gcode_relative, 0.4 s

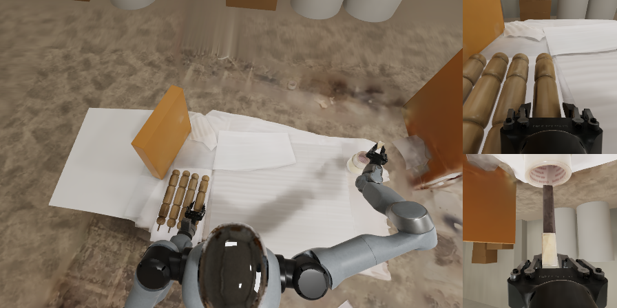R 629 -709 278, 85 -46 -26, 47 88 0, 27. L 328 203 41, 82 -11 -56, -13 -99 0, 56. Camera -16 3 1360, 45 3 -89, 7 -100 0

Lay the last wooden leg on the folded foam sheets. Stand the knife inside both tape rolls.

T1 G91 G1 X0.2 Y-1.0 Z-75.7 A0.0 B-0.1 C0.0 S0.0
T2 G91 G1 X-1.5 Y-0.8 Z45.6 A0.1 B0.1 C0.1 S63.7
